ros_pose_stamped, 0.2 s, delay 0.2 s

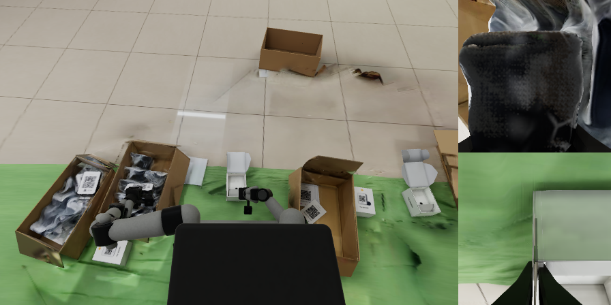R 372 -53 79, 37 6 -93, -2 100 5, 4. L 326 517 199, 68 -5 -73, -72 13 -69, 48. Camera -112 16 1408, 49 2 -87, 2 -100 -1
right_pose: {position: {x: 0.3723, y: -0.0526, z: 0.0791}, orientation: {x: -0.005, y: 0.982, z: 0.029, w: 0.187}}
right_gripper: {position: 0.0043}
left_pose: {position: {x: 0.3262, y: 0.5175, z: 0.1989}, orientation: {x: -0.606, y: 0.704, z: -0.263, w: 0.260}}
left_gripper: {position: 0.0479}

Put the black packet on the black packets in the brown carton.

right_gripper: {position: 0.0000}
left_pose: {position: {x: 0.3268, y: 0.5185, z: 0.1899}, orientation: {x: -0.603, y: 0.705, z: -0.261, w: 0.265}}
left_gripper: {position: 0.0040}
